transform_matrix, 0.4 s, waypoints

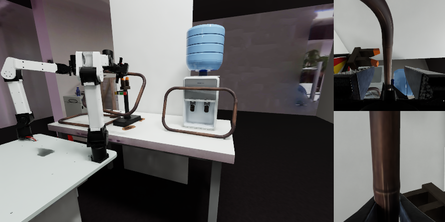R 440 -145 395, 96 -2 -27, -27 10 -96, 20. L 397 13 415, 89 -45 -4, 1 -7 100, 58. Camera -436 -820 377, 90 37 -23, 38 -92 -1
right matrix: -0.045 -0.269 0.962 0.440 -0.995 0.096 -0.020 -0.145 -0.087 -0.958 -0.272 0.395; gripper: 0.020
left matrix: 0.450 0.006 0.893 0.397 0.891 -0.070 -0.449 0.013 0.060 0.998 -0.037 0.415; gripper: 0.058

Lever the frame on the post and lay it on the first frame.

right matrix: -0.038 -0.267 0.963 0.440 -0.995 0.097 -0.012 -0.145 -0.090 -0.959 -0.270 0.395; gripper: 0.000
left matrix: 0.442 0.056 0.895 0.436 0.896 -0.080 -0.438 -0.008 0.047 0.995 -0.086 0.411; gripper: 0.055
